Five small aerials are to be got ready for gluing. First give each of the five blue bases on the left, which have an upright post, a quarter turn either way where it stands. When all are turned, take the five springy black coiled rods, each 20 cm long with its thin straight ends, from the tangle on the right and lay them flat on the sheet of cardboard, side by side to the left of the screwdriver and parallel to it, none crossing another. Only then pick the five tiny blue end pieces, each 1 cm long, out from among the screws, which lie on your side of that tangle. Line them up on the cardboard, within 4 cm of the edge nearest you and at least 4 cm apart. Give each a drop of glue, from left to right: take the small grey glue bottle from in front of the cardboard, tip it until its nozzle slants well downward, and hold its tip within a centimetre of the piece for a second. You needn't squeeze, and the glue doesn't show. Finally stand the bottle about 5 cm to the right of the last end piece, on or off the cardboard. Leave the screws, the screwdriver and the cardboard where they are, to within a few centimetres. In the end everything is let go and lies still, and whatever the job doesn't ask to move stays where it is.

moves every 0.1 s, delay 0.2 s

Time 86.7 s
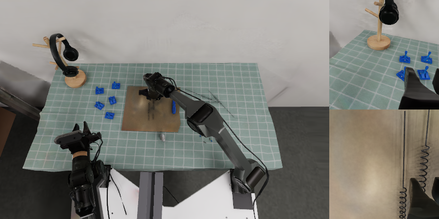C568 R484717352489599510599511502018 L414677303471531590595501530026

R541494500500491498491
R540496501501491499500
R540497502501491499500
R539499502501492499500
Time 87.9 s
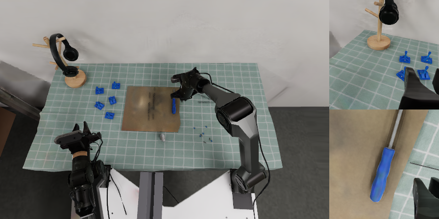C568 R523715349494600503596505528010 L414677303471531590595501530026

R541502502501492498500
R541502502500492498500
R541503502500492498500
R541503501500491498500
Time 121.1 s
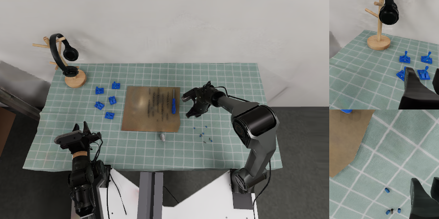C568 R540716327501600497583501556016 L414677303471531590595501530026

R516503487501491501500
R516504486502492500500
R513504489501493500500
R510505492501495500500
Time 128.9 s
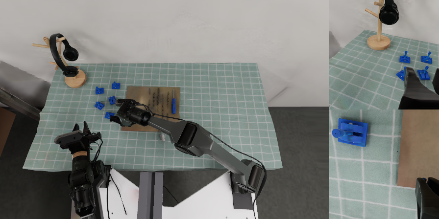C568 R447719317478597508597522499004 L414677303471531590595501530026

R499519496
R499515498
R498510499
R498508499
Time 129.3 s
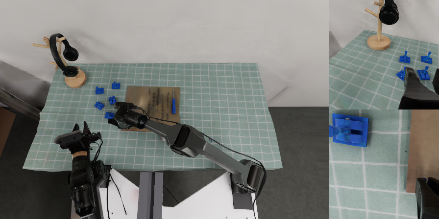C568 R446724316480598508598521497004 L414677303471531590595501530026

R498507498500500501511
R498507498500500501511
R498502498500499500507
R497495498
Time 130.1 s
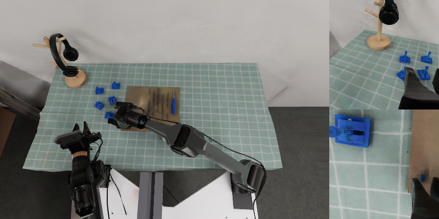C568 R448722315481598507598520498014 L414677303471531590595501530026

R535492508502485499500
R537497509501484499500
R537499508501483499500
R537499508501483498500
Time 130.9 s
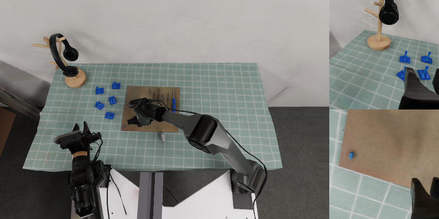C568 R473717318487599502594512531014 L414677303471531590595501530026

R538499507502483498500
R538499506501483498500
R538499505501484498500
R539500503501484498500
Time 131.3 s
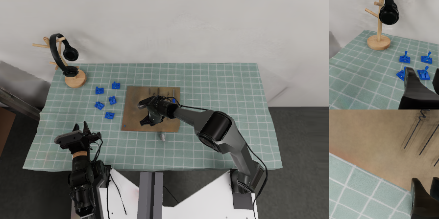C568 R487717319490600500587509548014 L414677303471531590595501530026

R539500502501484499500
R539500501501484499500
R539500501502484498500
R539501500502484498500
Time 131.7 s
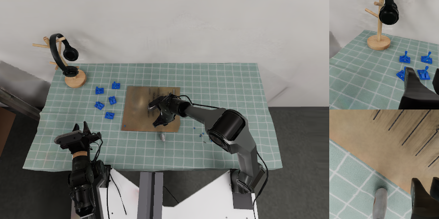C568 R501716319494600498577506563014 L414677303471531590595501530026

R539501499502483498500
R540502498502483498500
R540501498502483498500
R539502498502484497500
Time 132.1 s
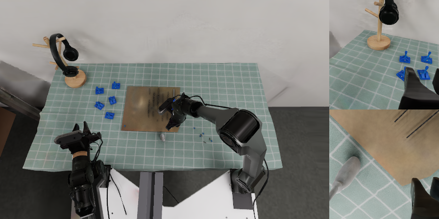C568 R514716317497600497565504575014 L414677303471531590595501530026

R526501499501488498500
R523502500501490499500
R521503500502490499500
R522503499502491499500
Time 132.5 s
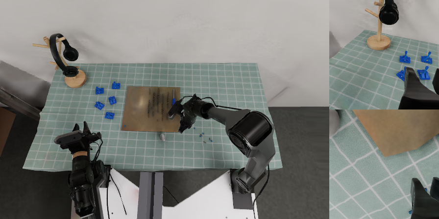C568 R524716316500600497554503584014 L414677303471531590595501530026

R518503499501492499500
R515504500501495500500
R512505500501497500500
R510505500
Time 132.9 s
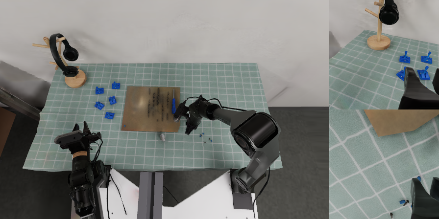C568 R531717315501600498547502588014 L414677303471531590595501530026

R509505500
R509505500501498500500
R508505500
R507504500
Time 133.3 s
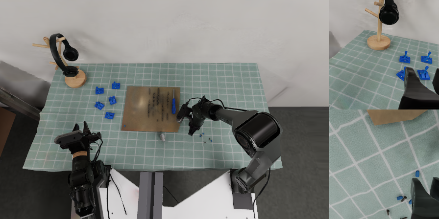C568 R533719314501600498546501589014 L414677303471531590595501530026

R505503501
R503502501
R502501501
R502501500
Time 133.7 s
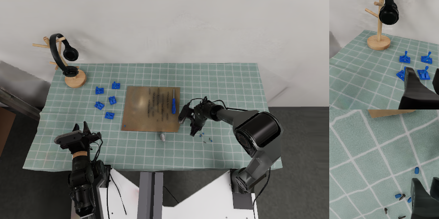C568 R534719314501600498545501589014 L414677303471531590595501530026

R502502500
hold
hold
hold
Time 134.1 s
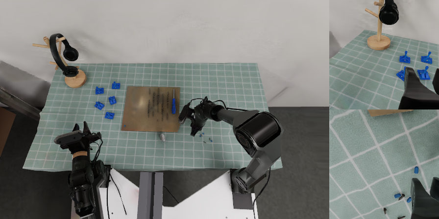C568 R535720314501600499545501589014 L414677303471531590595501530026

hold
hold
R500509500
R499517500
R499521500
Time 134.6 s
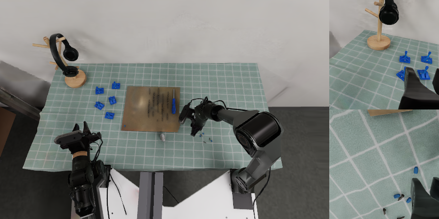C568 R535720314501600499545500589014 L414677303471531590595501530026

R500521498
R500516498
R500512498
R500509497
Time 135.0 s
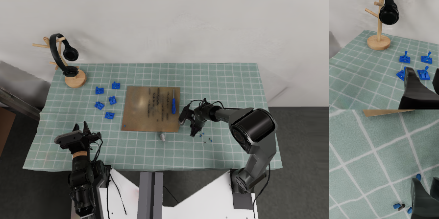C568 R535725315501600500545500590014 L414677303471531590595501530026

R501509496
R500506497
R500504497
R499503498499500500491
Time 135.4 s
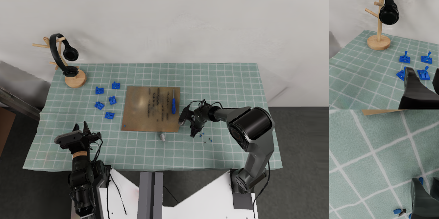C568 R535727315501600500544499590014 L414677303471531590595501530026

R499503498499500500490
R499503498
R500503497
R500503497
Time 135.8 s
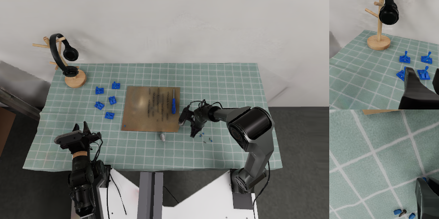C568 R535727315501600500544499590004 L414677303471531590595501530026

R500503498
R500498498
R500494498
R500482498
R500471499
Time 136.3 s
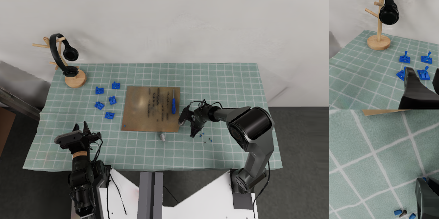C568 R535727315500600500544500590004 L414677303471531590595501530026

R499474500
R499483501
R499491502
R499494502
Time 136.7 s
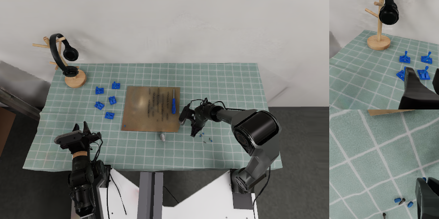C568 R535721314501600499544500590004 L414677303471531590595501530026

R499494502
R499494502
R499495502
R500497502
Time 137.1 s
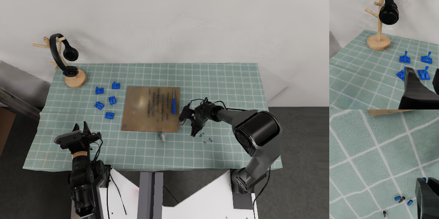C568 R535721314500600499544501590004 L414677303471531590595501530026

hold
hold
hold
R489499501500505500500
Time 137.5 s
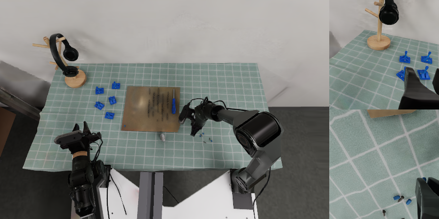C568 R534720315500600499544500590004 L414677303471531590595501530026

R477498502499510501500
R466497503499514502500
R461500501498516502500
R460501499497517501500
R460502499497518501500
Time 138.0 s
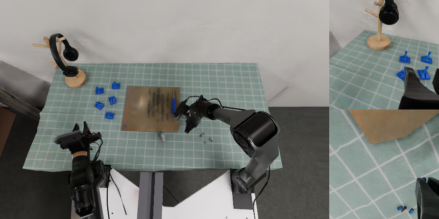C568 R525718318498600501556500583004 L414677303471531590595501530026

R460501499497518501500
R460501499498518501500
R460502498498518501500
R460502497498518501500
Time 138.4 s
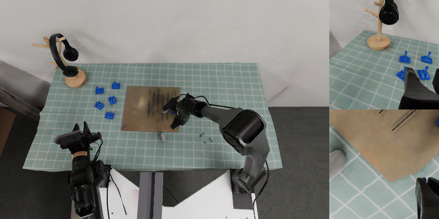C568 R512717320496600500572503570004 L414677303471531590595501530026

R461503496497517501500
R461503496497517501500
R461504495498517501500
R460504493498518501500
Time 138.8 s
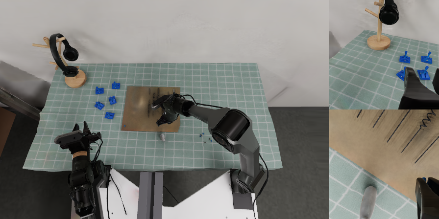C568 R498716321494600501584505554004 L414677303471531590595501530026

R460504491498518501500
R461505491498517501500
R461505490498517501500
R461506489498517500500
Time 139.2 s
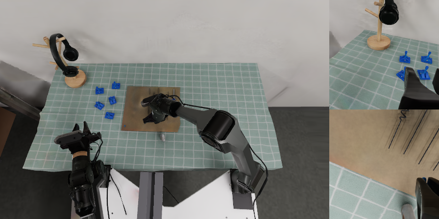C568 R484716320491600501593508535004 L414677303471531590595501530026

R461506488498517500500
R462506488498517500500
R463508488499516500500
R463510488499516500500
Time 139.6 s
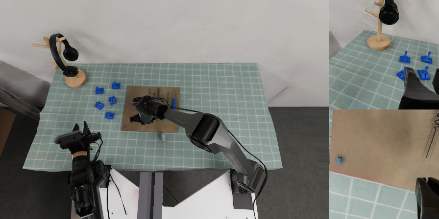C568 R470716319490599502598510516004 L414677303471531590595501530026

R469516489499513500500
R475521491499510500500
R487523493499506499500
R495522495
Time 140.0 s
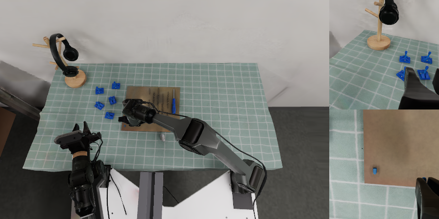C568 R459719316488599504599512499004 L414677303471531590595501530026

R500518497
R499515498
R499511498
R499509498
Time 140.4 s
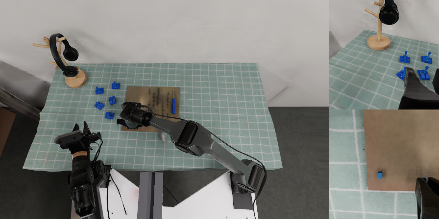C568 R458724315490599503599510497004 L414677303471531590595501530026

R498507498500499500511
R498507498500499500511
R499502498500499500507
R498497498
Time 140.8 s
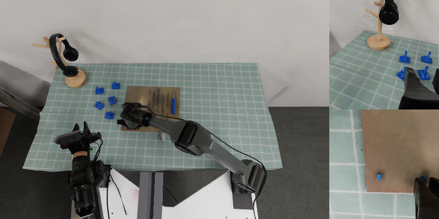C568 R458725315491600503599510497014 L414677303471531590595501530026

R505487500500498500500
R513478501500497500500
R525480503500493500500
R535485507501490499500
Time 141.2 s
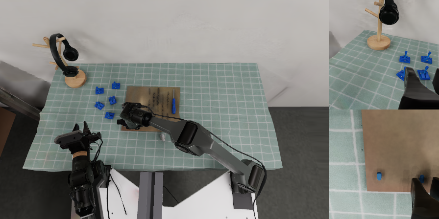C568 R459722315491600503600509497014 L414677303471531590595501530026

R539494509501488499500
R540498510501487500500
R540499509500487500500
R539498509500487501500
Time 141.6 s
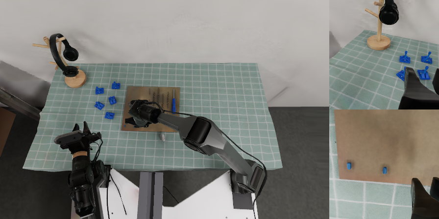C568 R475718317494600502599506511014 L414677303471531590595501530026

R539498508500487501500
R539498507501487501500
R539499504501487500500
R540499502501487500500
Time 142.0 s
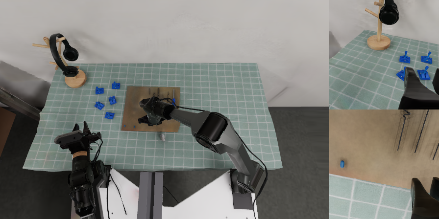C568 R487718318495600500597505522014 L414677303471531590595501530026

R540500500500487500500
R540500498500487500500
R540500495501487500500
R540500493501487500500
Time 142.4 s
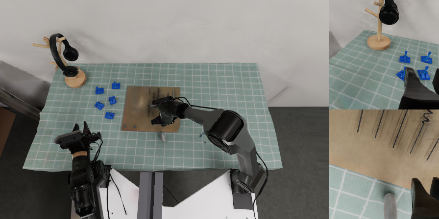C568 R502717317496600499593504536014 L414677303471531590595501530026

R539500491501487500500
R538500490501487500500
R538500488501487500500
R539500488501487500500
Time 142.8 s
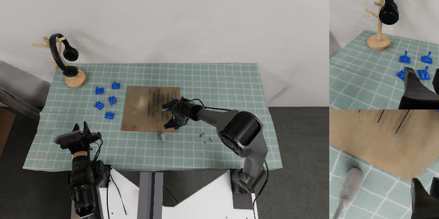C568 R515717314498600498587502549014 L414677303471531590595501530026

R539501488501488500500
R539501487501488500500
R539501487501488500500
R539501487501488500500
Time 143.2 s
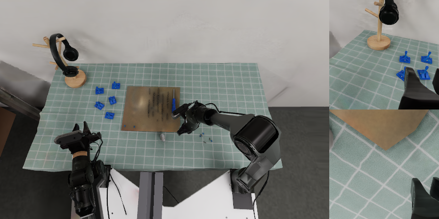C568 R529717308499600498580501560014 L414677303471531590595501530026

R539501487501487500500
R537502488500488500500
R525501492500491500500
R521502493501492500500
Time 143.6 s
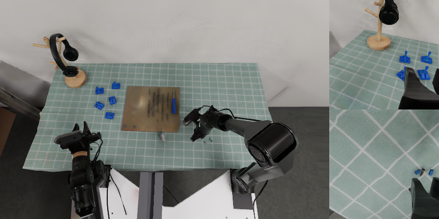C568 R542716303501600498571501571014 L414677303471531590595501530026

R520502493501493500500
R521503493501493500500
R517503494501495500500
R514504495501496500500
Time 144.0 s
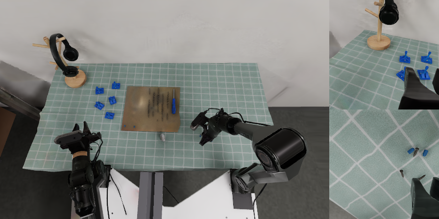C568 R549717300501600498565501576014 L414677303471531590595501530026

R511505496
R509506497
R508506497
R508505497
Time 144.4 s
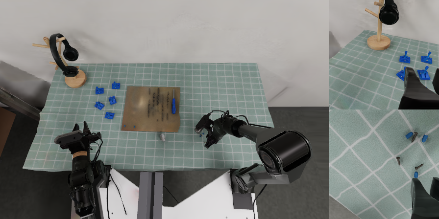C568 R553718299502600498563500578014 L414677303471531590595501530026

R508506497
R507505497500499501500
R504504498
R502503498
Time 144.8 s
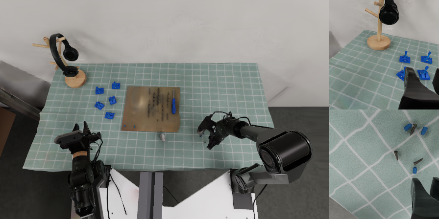C568 R555719298502600499562500578014 L414677303471531590595501530026

R501502498
R501502498
R501502498
R501502498
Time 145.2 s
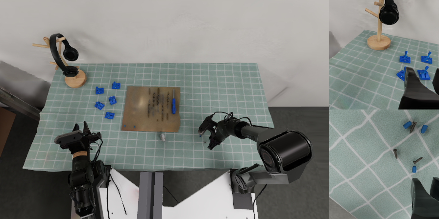C568 R556719298501600499561500579014 L414677303471531590595501530026

R501502499
hold
hold
hold
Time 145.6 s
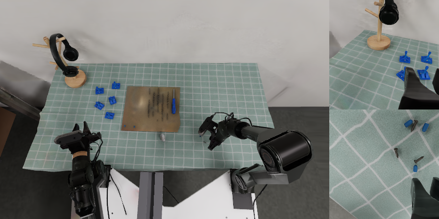C568 R556719298501600499562500579014 L414677303471531590595501530026

hold
R499509498500500500510
R497518498500500500510
R497520499500500500496
R497517500501499500495
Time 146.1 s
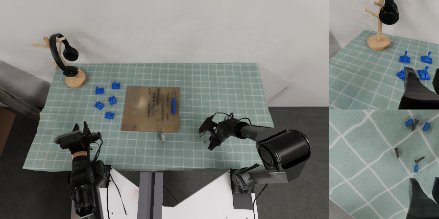C568 R556723297501600498563501578022 L414677303471531590595501530026

R497512500
R498509500
R498506499
R499505498
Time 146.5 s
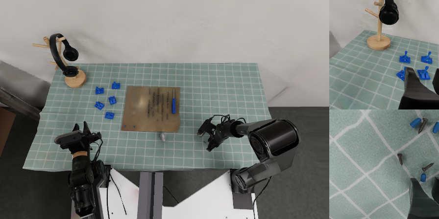C568 R556727298501600499562500578018 L414677303471531590595501530026

R498502499
R498500499
R498500499499500500487
R498501499499500500487
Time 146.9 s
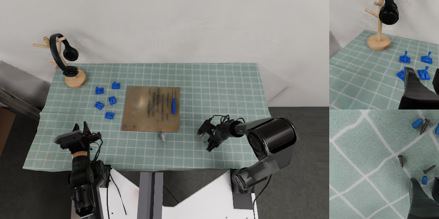C568 R556728298501600499562500579018 L414677303471531590595501530026

R499501501500500500495
hold
hold
hold
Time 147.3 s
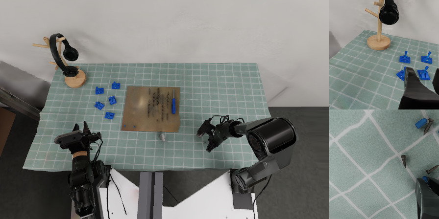C568 R555728297501600499562500579004 L414677303471531590595501530026

R499497501
R499493501
R499481501
R498470501
R499475500
R501486499
R501493500
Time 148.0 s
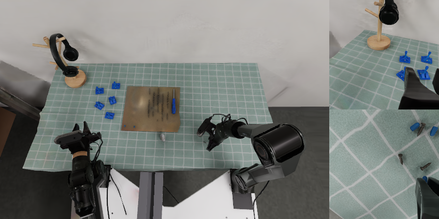C568 R555722297500600499561500579004 L414677303471531590595501530026

R500495502
R500495502
R500496502
R500497501
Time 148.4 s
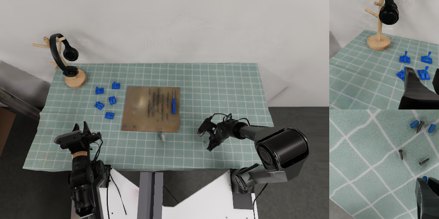C568 R555721297501600499561501579004 L414677303471531590595501530026

R500498501
hold
hold
hold
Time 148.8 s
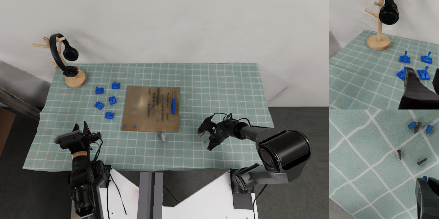C568 R555720297501600499561500579004 L414677303471531590595501530026

hold
R489499504500504500500
R477498508500507501500
R466498511500511501500
R462500511498512500500
